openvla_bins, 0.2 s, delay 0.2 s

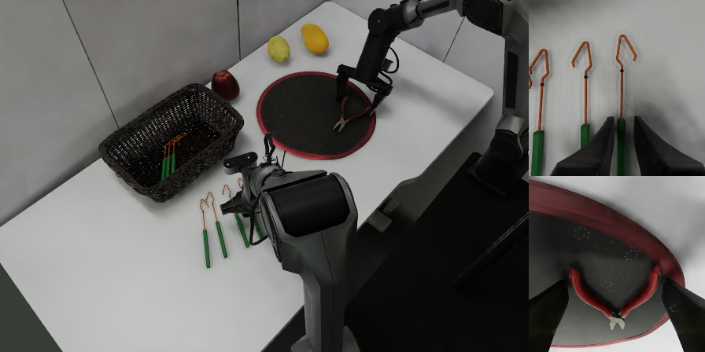R 235 -187 1103, -19 76 63, 82 47 -32, 87. L -28 66 938, -11 25 96, 94 -28 18, 17. Camera 839, 1 -55 -84

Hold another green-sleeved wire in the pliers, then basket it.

128 128 128 128 128 128 225 128 128 128 128 128 128 40
